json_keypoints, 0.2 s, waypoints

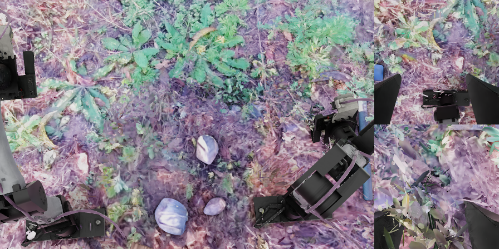R 246 -430 207, 87 20 -44, 21 -98 -3, 74. L 271 360 489, 44 2 -90, 2 -100 -1, 87. Camera -184 -3 1472, 33 -3 -94, -8 -100 0
{"right": {"points": [140.9, -453.4, 260.7, 236.0, -383.8, 208.8, 255.4, -475.3, 205.9]}, "left": {"points": [218.3, 357.3, 596.3, 272.0, 306.1, 487.8, 270.3, 413.1, 489.3]}}

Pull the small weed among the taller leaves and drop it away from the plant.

{"right": {"points": [140.9, -454.4, 263.1, 236.2, -384.7, 211.3, 255.8, -476.8, 209.1]}}
